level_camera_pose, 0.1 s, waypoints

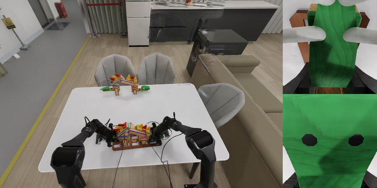R 61 876 402, -51 86 -5, 11 0 -99, 31. L -161 837 379, 49 87 6, -11 -1 99, 31. Camera 907, 0 72 69, 100 0 0
R515719351449586495511500401031 L460709345549587506489499599031

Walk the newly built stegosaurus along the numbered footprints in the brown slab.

R515719351449586495512501401000 L460711345548587507488499599000
